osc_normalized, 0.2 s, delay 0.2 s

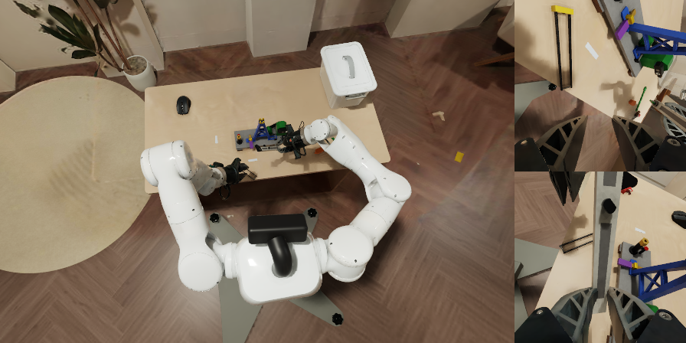R 468 -62 159, 7 64 -76, 92 25 29, 17. L 374 78 131, 36 -64 -68, 60 -40 69, 26. Camera -32 48 1280, 33 -1 -94, -5 -100 0

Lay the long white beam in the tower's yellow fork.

[0.000, 0.000, 0.000, 0.000, 0.000, 0.000, 1.00, 0.023, -0.049, 0.059, -0.189, 0.125, 0.044, 0.37]
